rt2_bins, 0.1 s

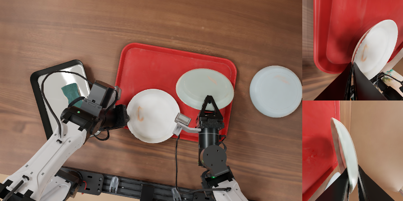R 332 -129 130, 97 11 -20, 20 6 98, 14. L 232 112 38, 4 -47 -88, 34 -82 45, 5. Camera 260 31 842, 6 1 -100, 18 -98 0

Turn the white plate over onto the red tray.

0 128 128 128 128 128 128 255 128 128 128 128 128 128 207
